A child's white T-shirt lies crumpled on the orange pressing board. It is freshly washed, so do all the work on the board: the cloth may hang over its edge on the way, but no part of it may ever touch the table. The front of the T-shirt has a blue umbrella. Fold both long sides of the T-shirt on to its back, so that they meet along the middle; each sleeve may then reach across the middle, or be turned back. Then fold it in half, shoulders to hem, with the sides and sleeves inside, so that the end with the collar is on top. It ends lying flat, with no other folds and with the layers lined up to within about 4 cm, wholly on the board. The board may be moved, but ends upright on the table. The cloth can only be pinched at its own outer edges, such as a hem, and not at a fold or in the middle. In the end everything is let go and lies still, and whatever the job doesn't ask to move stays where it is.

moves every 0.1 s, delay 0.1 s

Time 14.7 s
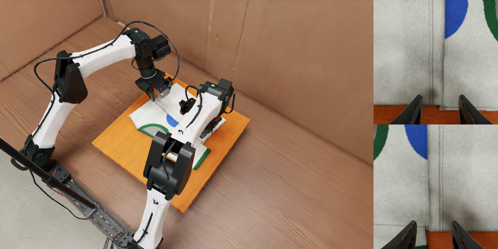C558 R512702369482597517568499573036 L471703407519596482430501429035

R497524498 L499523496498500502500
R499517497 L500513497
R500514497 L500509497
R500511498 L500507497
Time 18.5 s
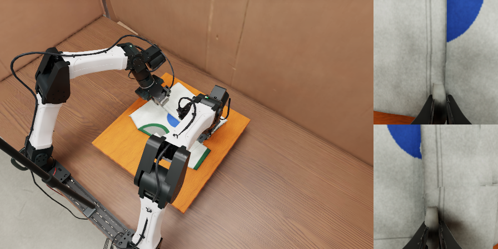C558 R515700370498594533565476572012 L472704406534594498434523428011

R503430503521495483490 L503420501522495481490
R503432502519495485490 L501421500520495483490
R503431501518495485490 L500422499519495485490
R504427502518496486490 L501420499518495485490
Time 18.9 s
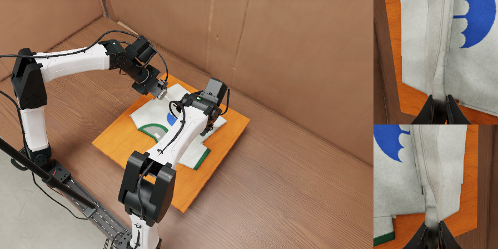C558 R517684372509587549557455569012 L475687407548586516442545432011

R505422502519496486490 L501417498518494485490
R507416503519496486490 L501413499518494485490
R506411503520495486490 L503406501519494483490
R506408503521495486490 L501398503520494481490
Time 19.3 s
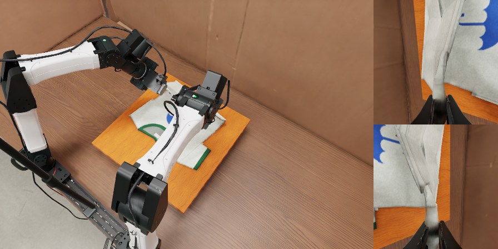C558 R519669375516578560549441564012 L477674406553580528448557437011

R505409500520496486490 L498395502520494481490
R502406501521496486490 L496391503520495481490
R500403500521496486490 L495390504521496481490
R500401499522497486490 L494389506522497480490
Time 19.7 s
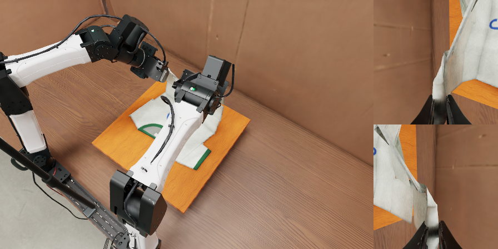C558 R522649379523566572539426555012 L481653408561567541458572445011

R501403499522498486490 L494390506522498481490
R502409502522499486490 L495392508524499481490
R504414505522499485490 L498397510524500482490
R512420514524500484490 L506410519526500483490
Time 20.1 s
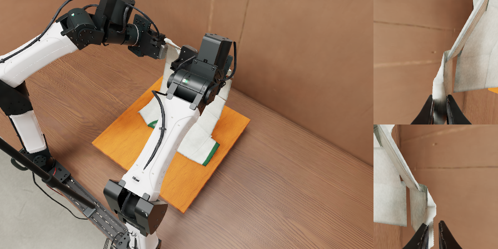C558 R524623382530545584527412538012 L483626412572546553473588460011

R517423520525500482490 L511416527528499482490
R526441530525500482490 L517435538528499483490
R532458537524500482490 L518451548527498483490
R527482530517500487490 L511473542521498488490
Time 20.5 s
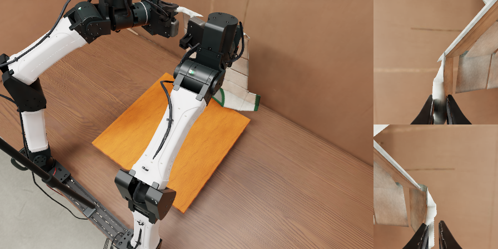C558 R534606396535513593508401511012 L496610425578514561493599486011

R519497520510500492490 L506487529515499494490
R506491504506500495490 L497486509509500497490
R499484494505499496490 L492480499507501497490
R496479490505499497490 L489476495505501497490
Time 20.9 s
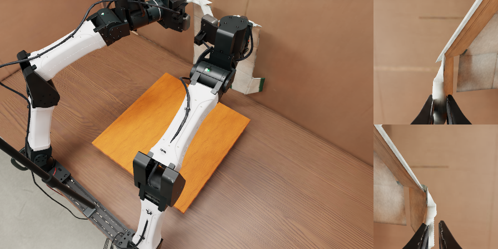C558 R540611404536507593504400506012 L500613434578507562496600494011

R495479489504499497490 L487474495505500497490
R495478488504500497490 L486473496504500496490
R495478489504500497490 L486473496504500496490
R495479489504500497490 L487474496504500496490
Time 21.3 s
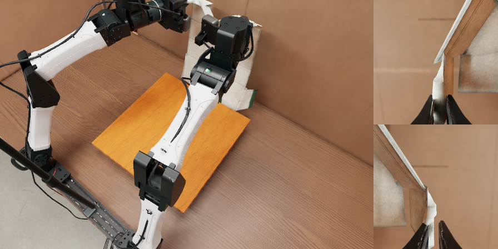C558 R540611404536507593503400506012 L500614434578507562495600495011

R495479489504499498490 L488474494504500496490
R494481490504499498490 L489475493503500496490
R494483492503499498490 L490478494503500496490
R496491496 L493484496502500497490
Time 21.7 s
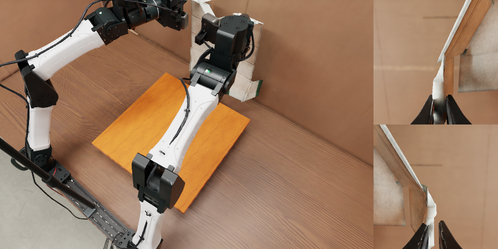C558 R539606402536502593501400502012 L498609433578503562498600498011

R499498500 L497494499
R500503502 L501503501
R501503502 L502505502
R501503502 L502505501
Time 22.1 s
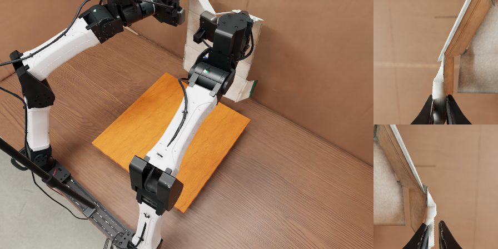C558 R539605401536502593500400502012 L497606432578501562500600499011

R501503502 L502505501
R501503502 L502505501
R501503502 L502505502
R501503502 L502504501
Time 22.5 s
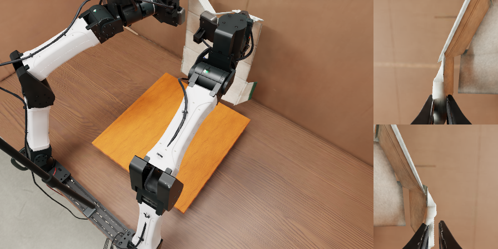C558 R539605401536502593500400502012 L497606432578501562500600499011

R501503502 L502504501
R501503502 L502504501
R501503502 L502504501
R501502502 L502504501
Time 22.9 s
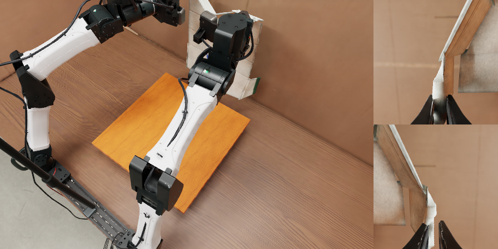C558 R539605401536502593500400502012 L497606432578501562500600499011

R501502502 L502504501
R501502502 L502504501
R501502502 L502504501
R500502501 L502504501
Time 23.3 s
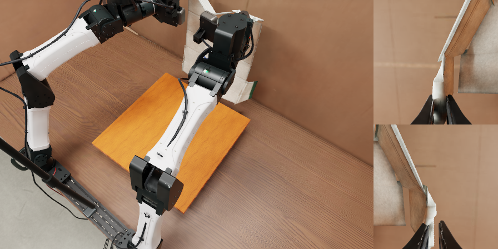C558 R539605401536502593500400502012 L497606432578501562500600499011

L502504501
L502504501
L502504501
L502504501
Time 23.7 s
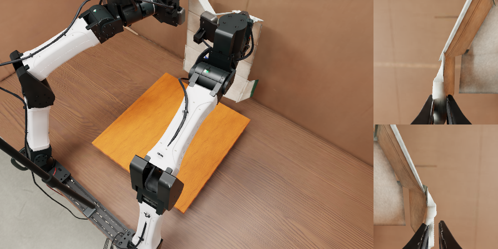C558 R539605401536502593501400502012 L497606432578501562500600499011

L502504501
L502504501
L501503501
L501502501
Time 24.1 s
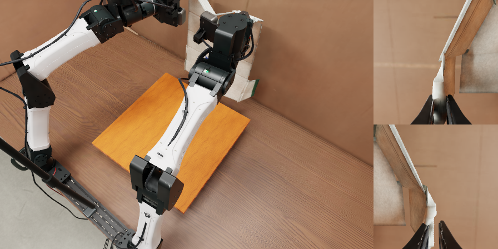C558 R539605401536502593501400502012 L497607432578501562499600499011

hold
hold
hold
hold
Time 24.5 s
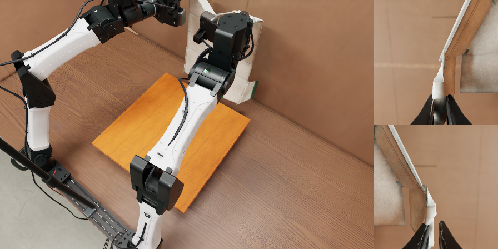C558 R539605401536502593501400502012 L497607433578502562499600499011

hold
hold
hold
hold
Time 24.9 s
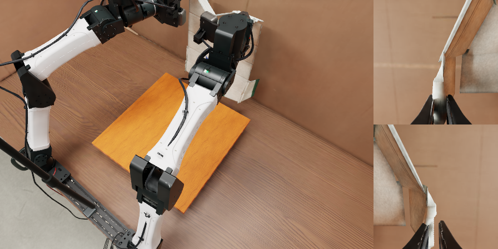C558 R539606401536502593501400502012 L497607433578502562499600499011

hold
hold
hold
hold
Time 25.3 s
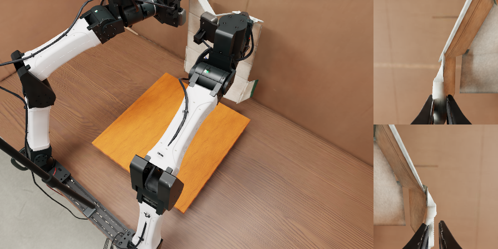C558 R539606401536503593501400502012 L497607433578502562499600499011

hold
hold
hold
hold
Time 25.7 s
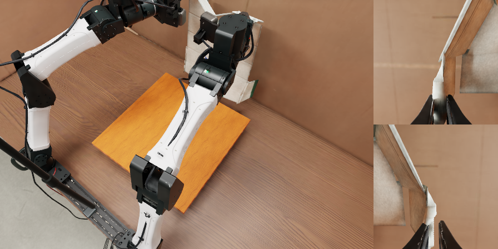C558 R539606401536503593501400502012 L497607433578502562499600499011

hold
hold
hold
hold
hold
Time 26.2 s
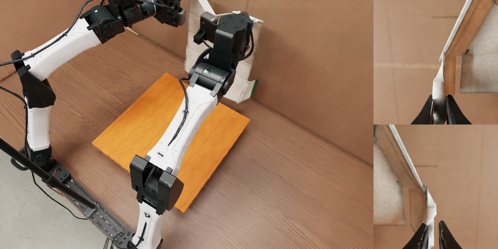C558 R539606401536503593501400502012 L497607433578502562499600499011

hold
hold
hold
hold
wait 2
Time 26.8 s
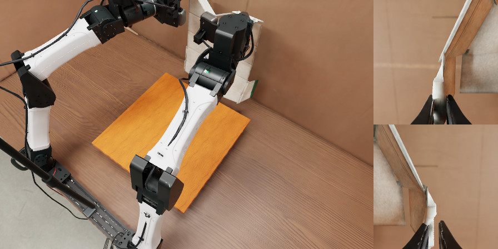C558 R539606401536503593501400502012 L497607433578502562499600499011

hold
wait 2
R499505497499500502490 L497506497498500501490
R497512494497500503490 L495512495497500503490
R491516485494500505490 L489519487493500505490
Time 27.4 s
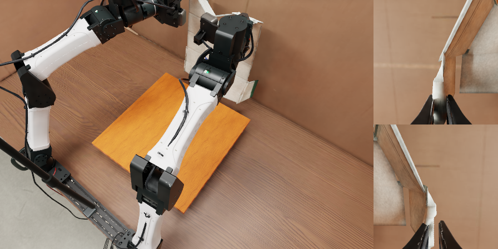C558 R539610402536506593502400505012 L498611433578505562496600497011

R485511476492500506490 L480513477491500506490
R478497466492501507490 L471493465490500504490
R474486462493501507490 L465473459491499501490
R472486460494501507490 L464469453493499499490
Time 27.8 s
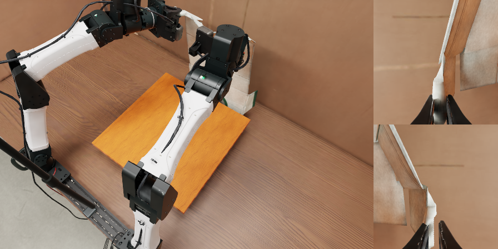C558 R534616393535522591511402519012 L492622428576526560482597482011

R471492460495501507490 L465474452495499498490
R470503462496500506490 L465487454495499499490
R470512463495500506490 L465500456495498500490
R470520463494501507490 L467511457494498502490
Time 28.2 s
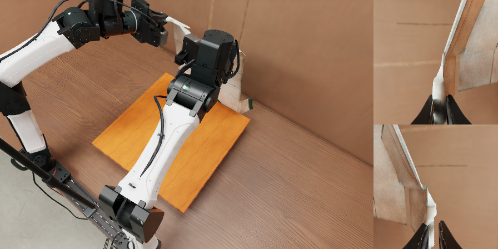C558 R525616379533529590516405525012 L482619414575531558480595476011

R470524463494501507490 L466517457493498502490
R471528464493501507490 L466520458493498502490
R473531464493502507490 L466522460493498502490
R473539464492502508490 L466529459492498503490
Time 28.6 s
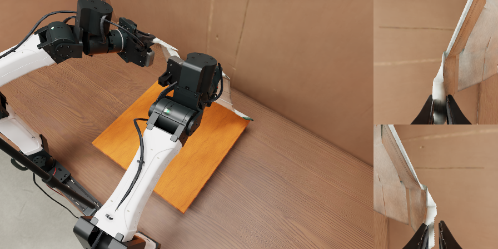C558 R515625367531538587521408533012 L473628400573541555473591468011

R472546462491502509490 L465537459491498504490
R473551462490502509490 L466543459490498504490
R474552464490502509490 L467545461490497504490
R475554465489502509490 L469547463490497504490
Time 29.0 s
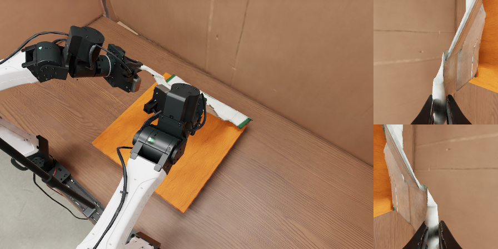C558 R506641354527550582528414542012 L463644386569552550466584459011

R475555466488502510490 L469549464489497505490
R476557467488502510490 L470550465488497505490
R476557468487502511490 L471551466487497506490
R476558467487502511490 L472552466487497506490
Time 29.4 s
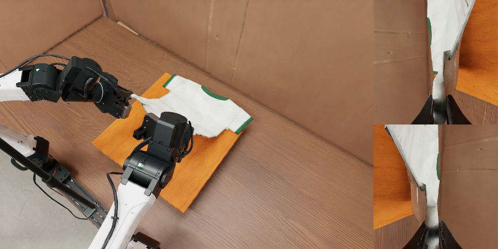C558 R497660342522563575536424554012 L454662374563565543458574448011

R476558468487502511490 L472553466487497505490
R476558467489502509490 L472553465489497504490
R476557467490502508490 L471552465490497503490
R476557466490503507490 L472552466491497503490
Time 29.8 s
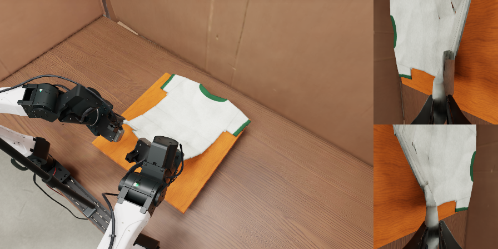C558 R489679331515573567542434562012 L445682362556576534451563440011

R477556467490503507490 L474551469492496502490
R482551471490504508490 L479544475492496502490
R486544476489504508490 L482538480491496503490
R490533482490503507490 L487527486492497502490
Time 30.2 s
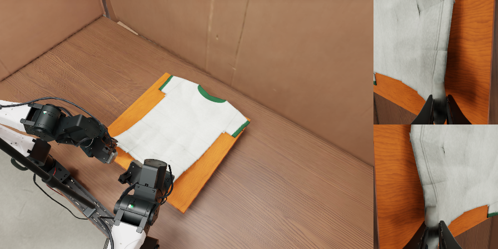C558 R482695321511579560547443567012 L438698353550582528449555434011

R492525486492503506490 L490522487492498502490
R495515491495502504490 L494514489494500501490
R496509494496502503490 L496509491496501500490
R497505496497501502490 L497506493
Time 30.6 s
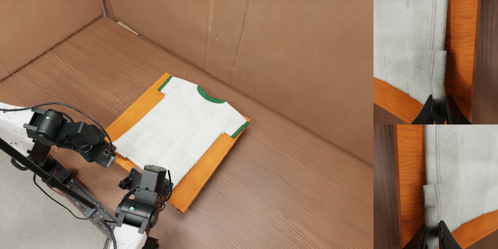C558 R481701319509582556550448569012 L436702352549583526450551430011

R498504496497501502490 L496506494
R498504496497501502490 L497505494
R498504496497501502490 L497505494
R498503497 L498503496
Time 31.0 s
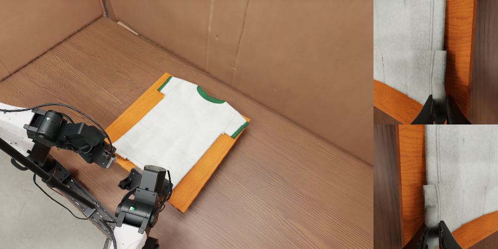C558 R480701318509583555550449569012 L436703351548584525449550430011

R499503498 L498501498
R499502499 L499499499
L500498499
hold
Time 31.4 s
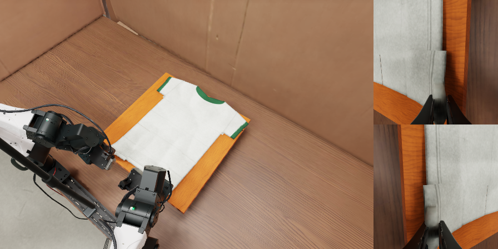C558 R480701318508584554551450570012 L435703350549584524449550430011

hold
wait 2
R498500498 L498500498
R496500496 L496500495
R493499492 L493500492
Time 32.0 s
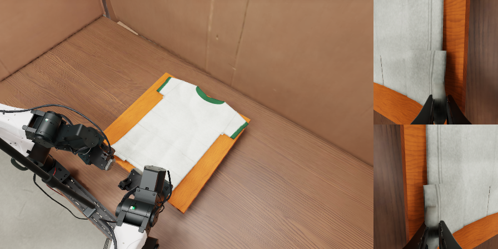C558 R479702317507585553551451571012 L435703349550584523449550430011

R492498490 L490501491
R495498491 L491501494
R498499493502502498490 L493500498502497501490
R501499496501502498526 L495500502502496501525
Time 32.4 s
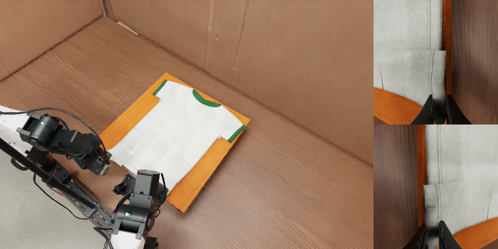C558 R476702314506585553550452572012 L433703345549585520447548430011

R503499498501502498526 L498499504502497500525
R504499500501502499518 L500499505502497500518
R503498500 L499499506503498500500
R503498500 L499499506503498500500
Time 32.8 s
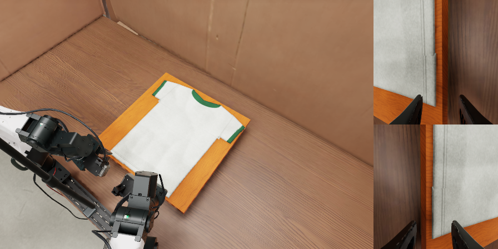C558 R476702313506585553551452572036 L432703344549585521448547429035

R504498500 L499499506503498500500
R503498500 L500499505503498500500
R502499500 L500499503
R500487497 L496486500
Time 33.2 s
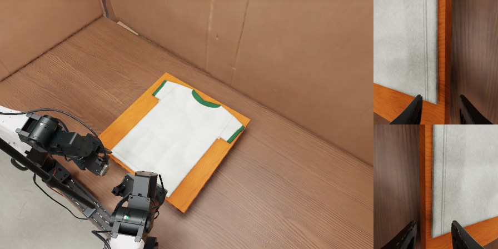C558 R476702313506584553551451571036 L432703346549584523449549429035

R499475493 L493473496
R512461501505508503500 L507461508496491493500
R525453512510516507500 L523455520492481485500
R535466522511523513500 L530468537489471483500
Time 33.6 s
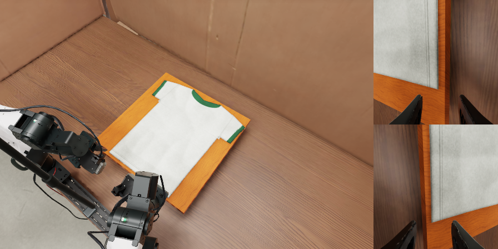C558 R481694311512584553560451563036 L430696348547584527455549426035

R535480529510524518500 L535479544486466483500
R535488535511526521500 L539488547484464483500
R536488537513529522500 L540492546483464483500
R539487538514532523500 L541493547482463483500
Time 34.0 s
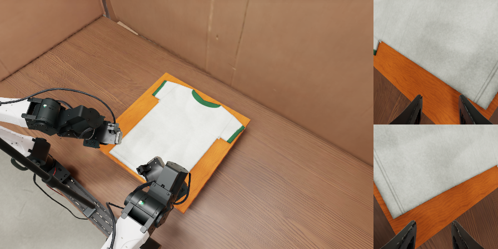C558 R495691320516582556584459536036 L441693365548579537497544410035

R542488538513534524500 L542494549482462482500
R544491538513536524500 L543498550482462481500
R546493537513537524500 L542502551482461480500
R547497535513538524500 L541508551483460480500
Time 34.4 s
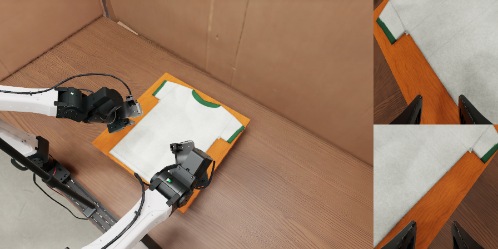C558 R510692331519580557598478499036 L454695383543578545541527413035

R548498535514538523500 L541511551483460479500
R548502535514539523500 L534509542486466482500
R549506534514540523500 L527506535489472484500
R541505527511534519500 L518499522494482488500
